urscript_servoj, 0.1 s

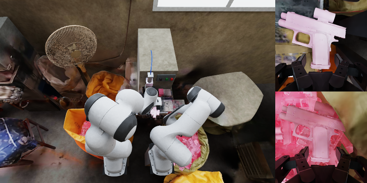R joints -45 61 4 -145 11 202 112, 207 -369 -259, -7 4 -100, 49 87 0, 60. L joints -8 -1 -31 -157 1 157 3, 308 -78 42, 1 1 -100, -100 -3 -1, 62. Camera -122 28 1146, 48 -2 -88, -2 -100 2
servoj([-0.7792, 1.0634, 0.0639, -2.5363, 0.1945, 3.5300, 1.9462]) # right
rq_move(76) # right
servoj([-0.1384, -0.0100, -0.5370, -2.7448, 0.0217, 2.7380, 0.0601]) # left
rq_move(69) # left

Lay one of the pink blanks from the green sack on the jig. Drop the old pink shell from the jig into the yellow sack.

servoj([-0.7859, 1.0990, 0.0576, -2.5085, 0.1837, 3.5420, 1.9369]) # right
rq_move(75) # right
servoj([-0.1344, 0.0262, -0.5340, -2.7405, 0.0411, 2.7598, 0.0346]) # left
